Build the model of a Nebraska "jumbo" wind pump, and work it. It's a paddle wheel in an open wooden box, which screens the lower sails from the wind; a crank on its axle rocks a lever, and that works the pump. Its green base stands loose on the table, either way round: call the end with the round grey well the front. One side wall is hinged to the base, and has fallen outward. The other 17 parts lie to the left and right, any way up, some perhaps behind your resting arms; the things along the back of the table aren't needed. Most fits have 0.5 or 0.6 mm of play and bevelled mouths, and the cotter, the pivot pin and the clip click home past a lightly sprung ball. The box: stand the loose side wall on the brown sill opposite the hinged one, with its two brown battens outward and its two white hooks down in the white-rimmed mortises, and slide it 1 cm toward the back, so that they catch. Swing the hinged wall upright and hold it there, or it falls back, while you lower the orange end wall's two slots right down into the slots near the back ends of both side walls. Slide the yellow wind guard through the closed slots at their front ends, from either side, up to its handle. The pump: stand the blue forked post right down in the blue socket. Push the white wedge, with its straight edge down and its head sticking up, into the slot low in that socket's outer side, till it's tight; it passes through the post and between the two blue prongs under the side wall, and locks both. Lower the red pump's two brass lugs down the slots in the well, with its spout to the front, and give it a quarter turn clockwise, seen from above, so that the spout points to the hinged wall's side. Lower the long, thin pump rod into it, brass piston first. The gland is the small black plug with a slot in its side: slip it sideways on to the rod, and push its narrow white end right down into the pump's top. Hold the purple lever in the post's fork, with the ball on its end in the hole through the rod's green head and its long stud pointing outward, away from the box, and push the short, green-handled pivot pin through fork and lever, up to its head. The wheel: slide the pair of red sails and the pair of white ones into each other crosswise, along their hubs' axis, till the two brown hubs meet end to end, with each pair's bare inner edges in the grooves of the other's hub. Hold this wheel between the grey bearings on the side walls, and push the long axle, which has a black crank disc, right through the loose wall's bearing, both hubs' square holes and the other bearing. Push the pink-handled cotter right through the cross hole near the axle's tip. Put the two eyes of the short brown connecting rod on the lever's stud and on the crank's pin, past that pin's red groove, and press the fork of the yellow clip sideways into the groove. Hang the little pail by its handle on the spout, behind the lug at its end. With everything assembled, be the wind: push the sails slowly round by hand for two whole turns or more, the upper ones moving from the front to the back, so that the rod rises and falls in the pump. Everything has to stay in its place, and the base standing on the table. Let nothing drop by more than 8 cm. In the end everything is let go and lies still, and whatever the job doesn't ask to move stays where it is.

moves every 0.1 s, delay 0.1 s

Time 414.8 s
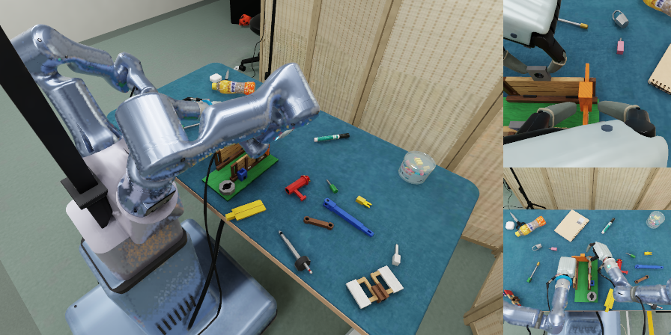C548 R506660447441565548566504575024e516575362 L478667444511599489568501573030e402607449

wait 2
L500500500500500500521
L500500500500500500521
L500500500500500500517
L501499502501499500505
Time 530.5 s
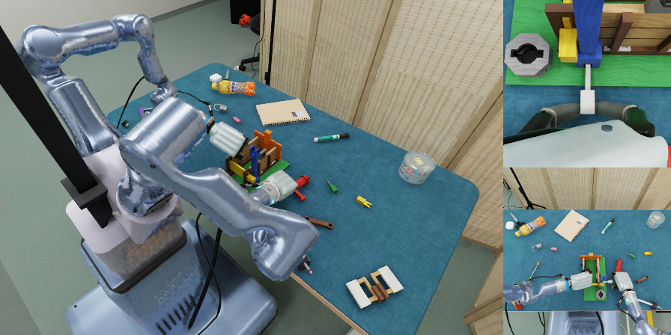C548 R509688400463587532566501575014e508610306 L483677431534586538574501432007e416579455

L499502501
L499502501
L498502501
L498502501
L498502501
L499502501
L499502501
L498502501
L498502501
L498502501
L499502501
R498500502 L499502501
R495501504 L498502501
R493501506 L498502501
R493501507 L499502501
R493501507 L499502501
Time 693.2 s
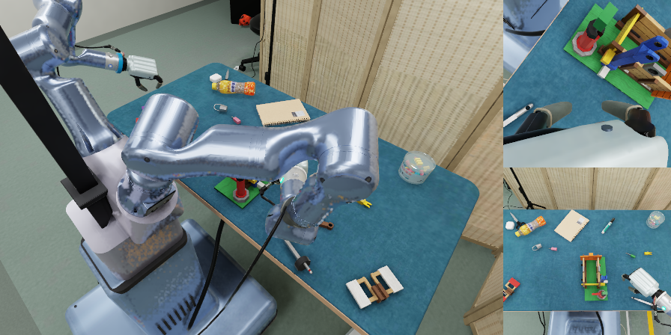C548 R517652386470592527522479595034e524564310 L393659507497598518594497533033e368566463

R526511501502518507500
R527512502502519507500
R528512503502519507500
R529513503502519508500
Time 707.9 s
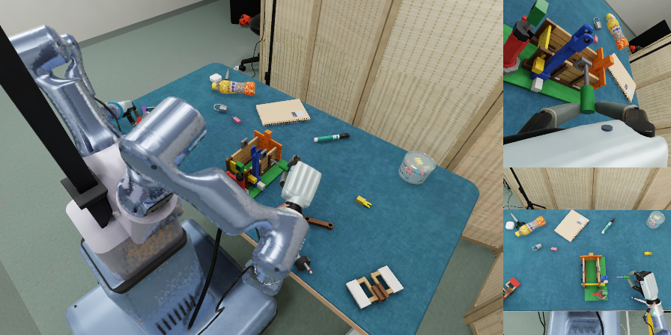C548 R521651390472545584548430553015e507612308 L375689490533594509473501596064e358592455

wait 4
L500490500
L500480500
L499474502
L500473503
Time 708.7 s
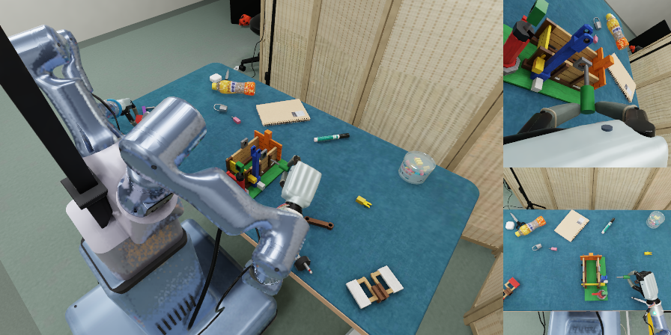C548 R521651390472545584548430553015e507612308 L375683489533594508473501596064e357589456

L500483503
L500493503
L501498501
L501499501
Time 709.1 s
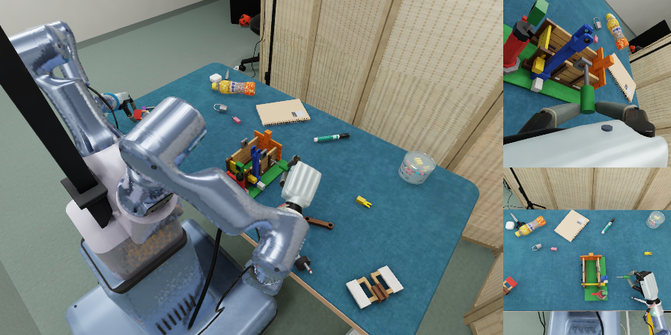C548 R521651390472545584548430553015e507612308 L375679490533594508473501596064e357585457

L501499502
L501499502
hold
hold
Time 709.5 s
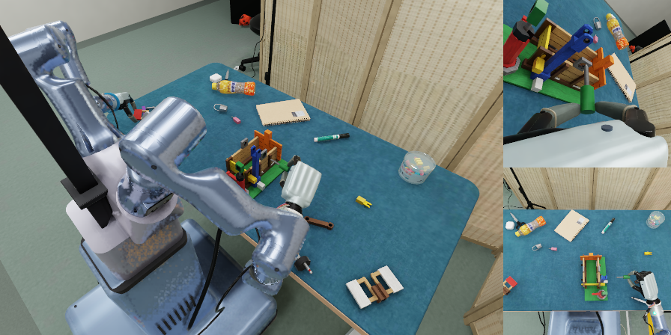C548 R521651390472545584548430553015e507612308 L376679490533594509473501596064e358586457

hold
L514501496
L528502492500499499490
L530503490499499497490
L529503489499499497490
L531503489
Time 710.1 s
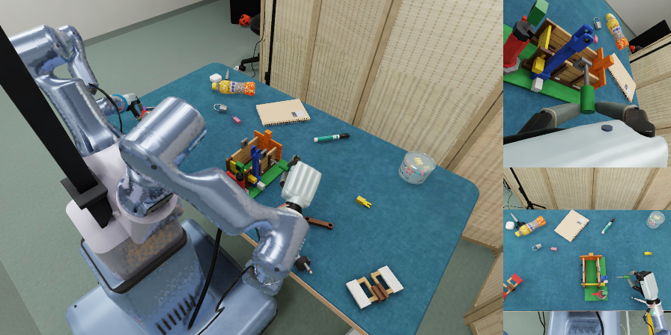C548 R521651390472545584548430553015e507612308 L387679487534594510471501596064e363591458

L529503490499499498490
L528503490
L531503489499498498490
L529503490
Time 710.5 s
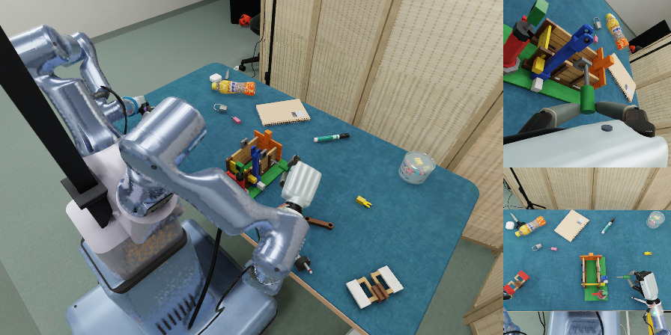C548 R521651390472545584548430553015e507612308 L398680484536593509470502595064e371596457

L528503490
L531503489500499499490
L529502490
L527503490499499498490
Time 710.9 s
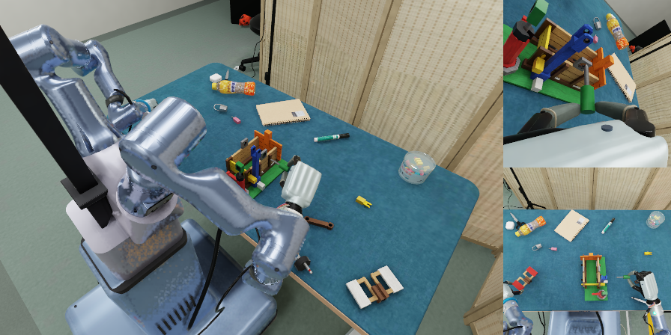C548 R521651390472545584548430553015e507612308 L408681481538592509469503595064e378601456

L530503490500498498490
L528502490
L528503489499499499490
L531503489499498499490
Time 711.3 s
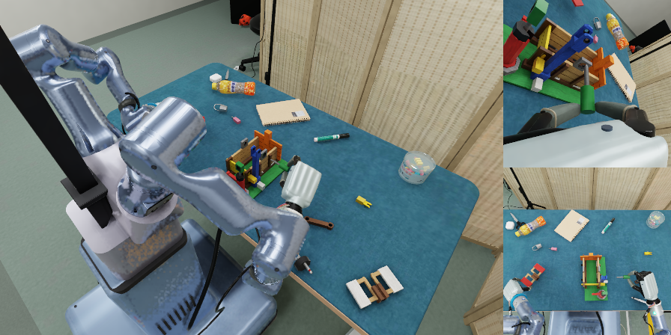C548 R521651390472545584548430553015e507612308 L420682477539592510466504594064e387606453

L529502490
L527503490500499498490
L530503490
L527503489499500498490
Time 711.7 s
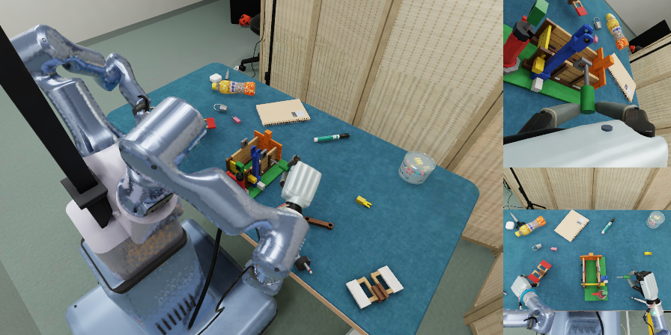C548 R521651390472545584548430553015e507612308 L430682475540591511465504593064e394608450

L526502489
L526502490499499499490
L528502490e528499490
L516502493500499499490e520496495
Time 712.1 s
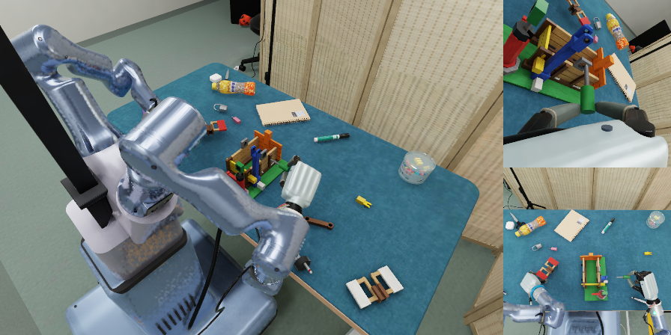C548 R521651390472545584548430553015e507612308 L440683471542590511463506593064e403610446

L513501495
L512502495
L514502494499500499490
L512502494
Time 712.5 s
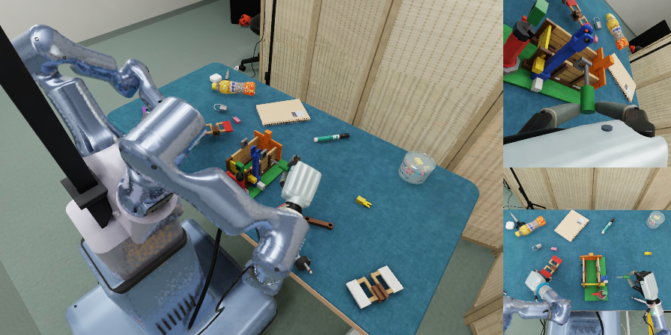C548 R521651390472545584548430553015e507612308 L445683470543590511463506593064e409608444

L509501496e514494497
L508501496e515492497
L508500498
L508500498500499499490
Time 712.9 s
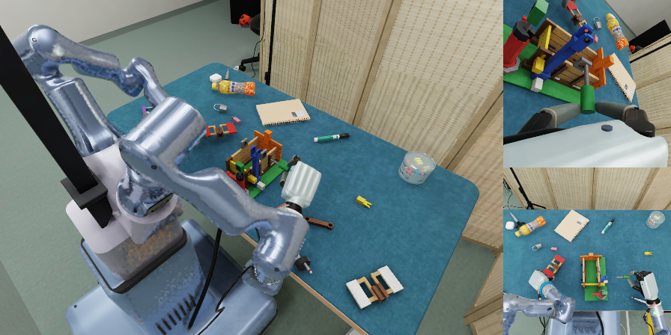C548 R521651390472545584548430553015e507612308 L448684469543590511463506593064e413607443

L507501497
L504501497
L501501498e505496499
L500501498e505496500
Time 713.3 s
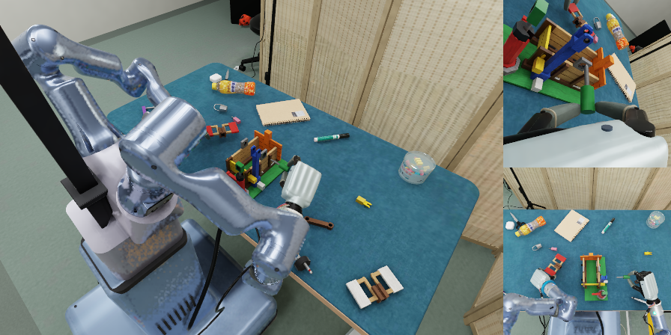C548 R521651390472545584548430553015e507612308 L449684468543589511461507592064e414607442

hold
hold
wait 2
L500506498502498499490
L501510496503496499490
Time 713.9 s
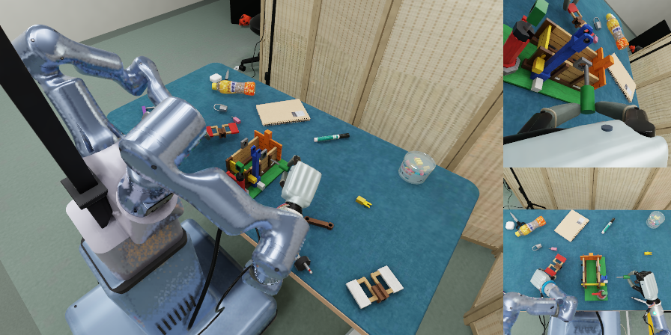C548 R521651390472545584548430553015e507612308 L450684469544589513460506592064e416607441

L501509493
L502508494502498499490
L501507496503497499490e511501488
L501508494502498499490e513499488
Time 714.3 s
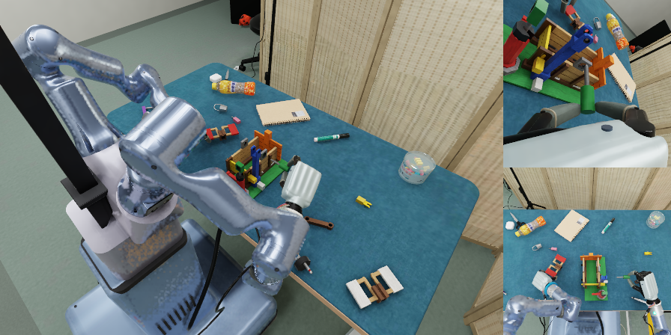C548 R521651390472545584548430553015e507612308 L450688467544588518456503590064e418609437

L502506496
L501507498
L500508498
L500507498
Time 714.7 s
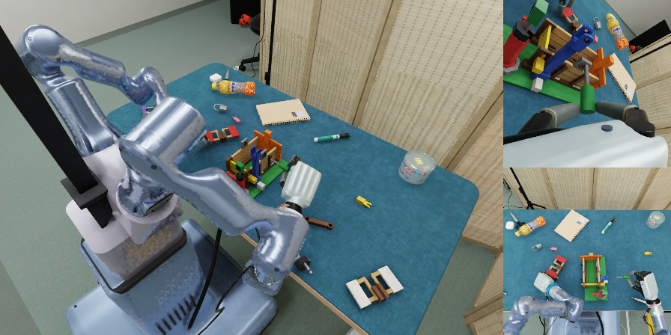C548 R521651390472545584548430553015e507612308 L450690466544587519456503590064e421609434

L500504499e505498496
Le505497498
hold
hold
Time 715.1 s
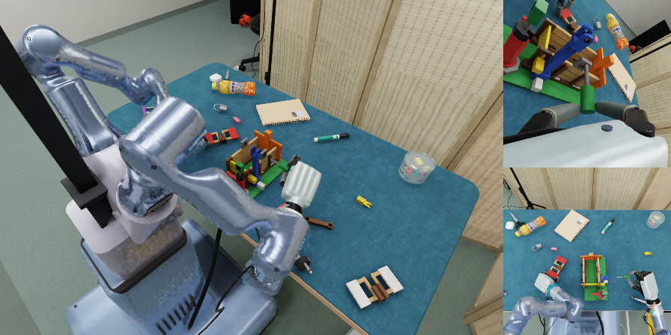C548 R521651390472545584548430553015e507612308 L450691466544588519456503590064e421609433

hold
L500500500500499500526
L500499500500499500526
L501500499500500500521
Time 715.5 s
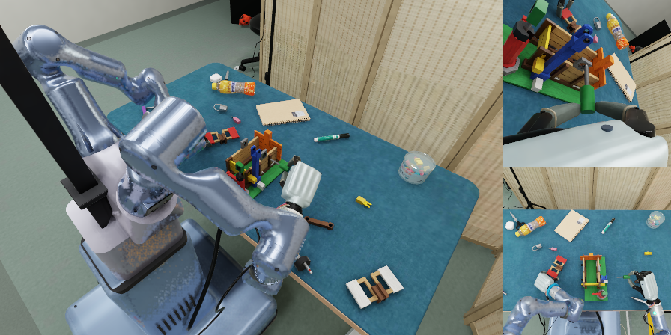C548 R521651390472545584548430553015e507612308 L450691466544587520455503589078e422609433

L500501498500500500506
hold
hold
hold
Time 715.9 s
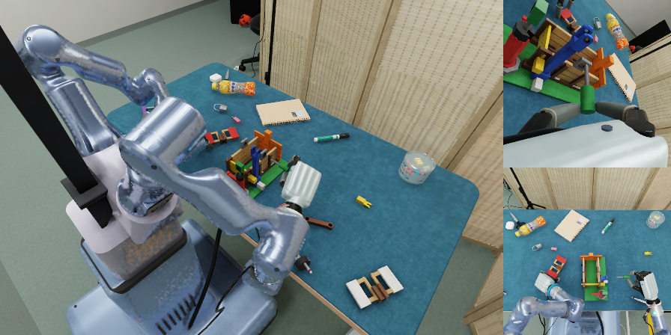C548 R521651390472545584548430553015e507612308 L450691466544587520455503589080e421609433

L496491498
L491482496
L488478498
L487478498
L492487499e504488508
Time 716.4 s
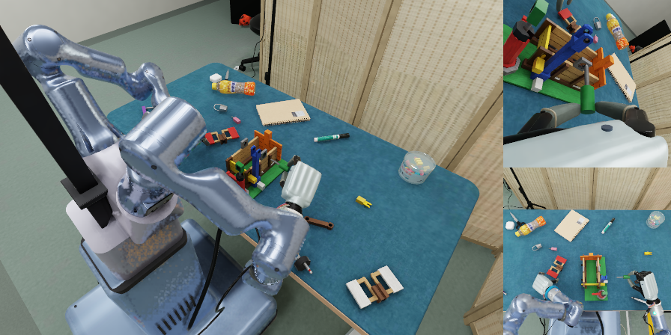C548 R521651390472545584548430553015e507612308 L446683464545587520455503589080e421606437

L496496501e506491503
L501499501
hold
hold
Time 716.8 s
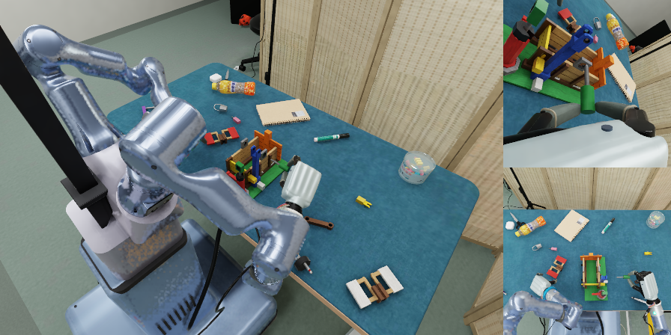C548 R521651390472545584548430553015e507612308 L445683464544587520455503589081e421603439

hold
L496499511501507503496
L492499522503515506500
L487498529504518507495
L485499527504518508500
L484498526504517508494e491485517
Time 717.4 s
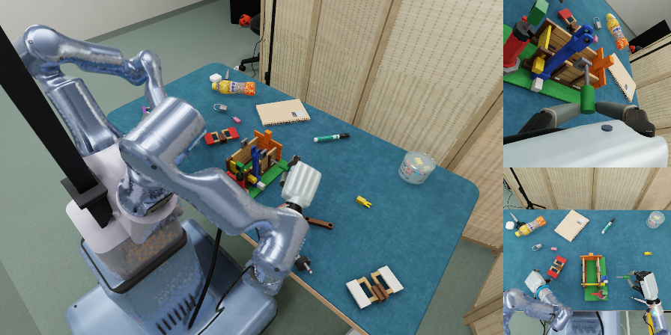C548 R521651390472545584548430553015e507612308 L441682474539591513481494598077e417599446

L484499524504518508500e491485516
L483498523504518508494
L481499521503518507500
L479499520503518507494
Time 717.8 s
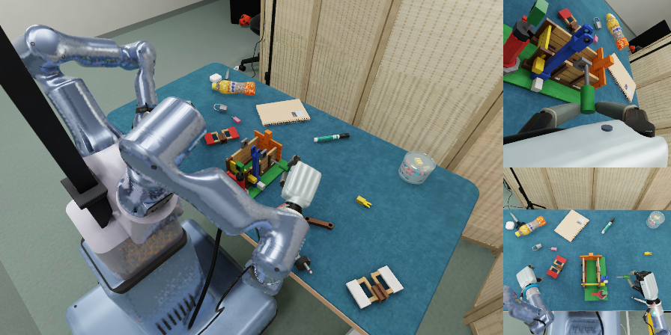C548 R521651390472545584548430553015e507612308 L436682482533594509505489599069e414595451

L478499519504518508500
L477499517504517508494
L476499515503517508500
L474500514503518508494
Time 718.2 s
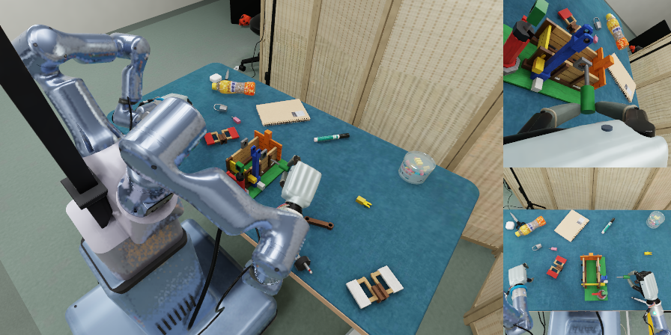C548 R521651390472545584548430553015e507612308 L427681488525597506531486594059e408592455

L473500513504518508500
L471500511504518508494
L471499510504518508500
L469499509504518508500
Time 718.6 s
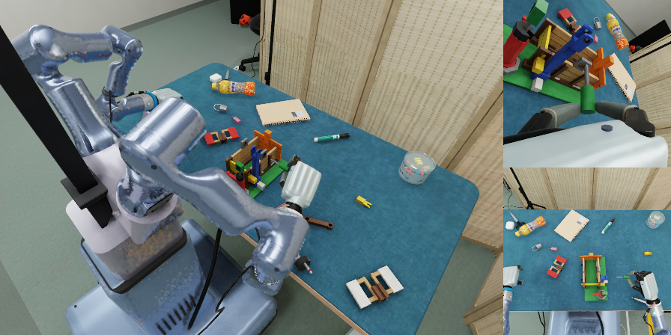C548 R521651390472545584548430553015e507612308 L416681493515599506556486582050e401592457

L469499508504518507500
L467499506503518508500e471502506
L466499504503518508500e470502505
L464499504504518508500
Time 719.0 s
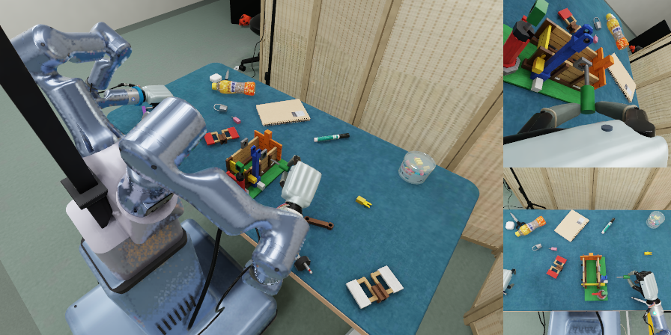C548 R521651390472545584548430553015e507612308 L404680495507599508577490563050e392594459

L464499502504518507500
L465499499503516507500
L468500498503514506500
L475500498502511505500
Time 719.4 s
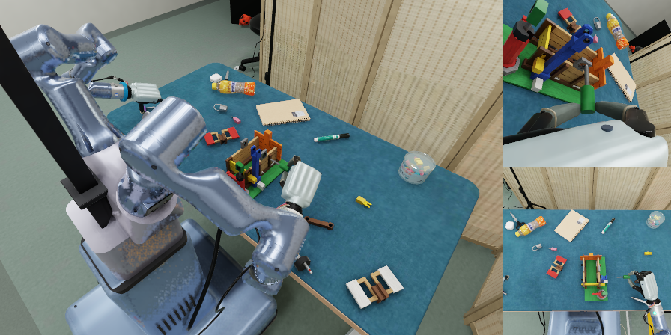C548 R521651390472545584548430553015e507612308 L391680496500599513590495543050e381596459

L480500498502509504500
L484499498501507503500
L486500497501506502500
L488500498501505502500
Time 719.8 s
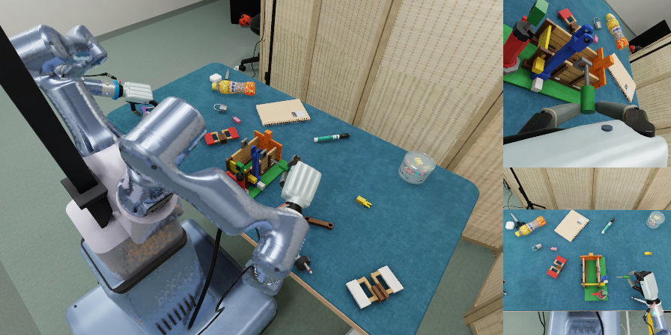C548 R521651390472545584548430553015e507612308 L385680495497599515594498533050e375597458

L490501498500504502500
L491500498500503501500
L491500498501503501500
L490500497501504502500
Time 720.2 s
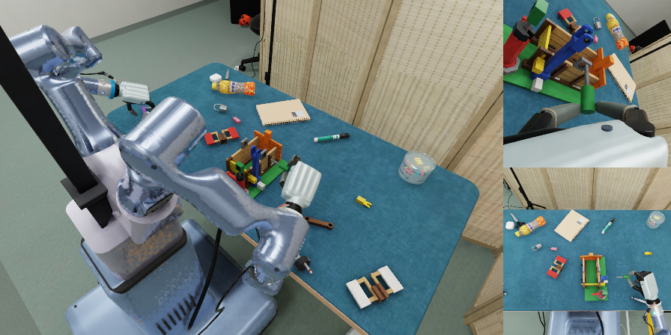C548 R521651390472545584548430553015e507612308 L382680495496599516596499529050e372597457

L493500498500503502500
L496500499
L498501499
L499501499
